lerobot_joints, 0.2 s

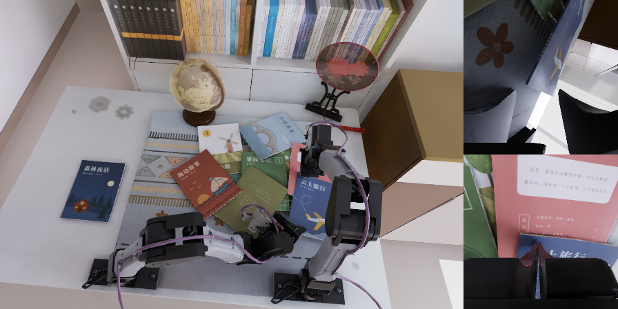R joints -2 106 67 -30 0 -1, 376 -289 37, 37 0 -93, -1 -100 0, 0. L joints -79 125 67 20 -30 -111, 157 -248 35, 61 -58 -53, 39 -36 85, 60. Camera -100 -35 966, 50 2 -87, 7 -100 2
{"right_j1.pos": -1.7, "right_j2.pos": 105.9, "right_j3.pos": 66.8, "right_j4.pos": -29.6, "right_j5.pos": -0.2, "right_j6.pos": -0.9, "right_grip.pos": 0, "left_j1.pos": -79.2, "left_j2.pos": 124.9, "left_j3.pos": 66.9, "left_j4.pos": 20.5, "left_j5.pos": -29.7, "left_j6.pos": -111.4, "left_grip.pos": 69}

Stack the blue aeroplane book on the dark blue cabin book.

{"right_j1.pos": -1.9, "right_j2.pos": 106.0, "right_j3.pos": 64.6, "right_j4.pos": -29.4, "right_j5.pos": -0.2, "right_j6.pos": -1.1, "right_grip.pos": 0, "left_j1.pos": -78.8, "left_j2.pos": 125.4, "left_j3.pos": 68.2, "left_j4.pos": 19.0, "left_j5.pos": -29.4, "left_j6.pos": -111.2, "left_grip.pos": 69}
